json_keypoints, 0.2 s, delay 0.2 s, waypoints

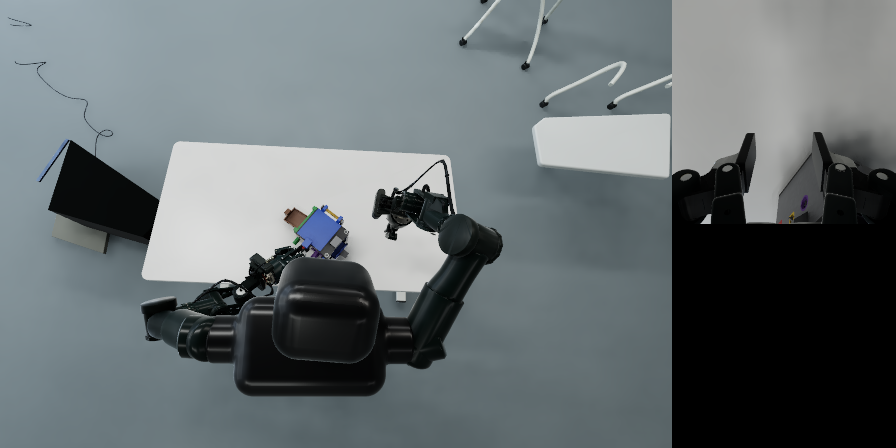R 378 -232 171, 9 10 -99, -98 19 -7, 45. L 300 61 121, 68 -66 -32, -56 -75 34, 19. Camera 10 -45 1283, 31 0 -95, 2 -100 1
{"right": {"points": [366.9, -244.5, 289.4, 409.9, -238.6, 172.9, 346.1, -226.0, 168.2]}, "left": {"points": [218.7, 139.9, 159.6, 289.3, 46.3, 127.5, 311.2, 75.3, 114.3]}}

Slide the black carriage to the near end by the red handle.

{"right": {"points": [367.3, -243.7, 289.4, 410.2, -238.0, 172.7, 345.3, -225.8, 168.2]}, "left": {"points": [221.4, 144.8, 158.9, 291.4, 50.8, 127.2, 312.8, 78.3, 114.5]}}
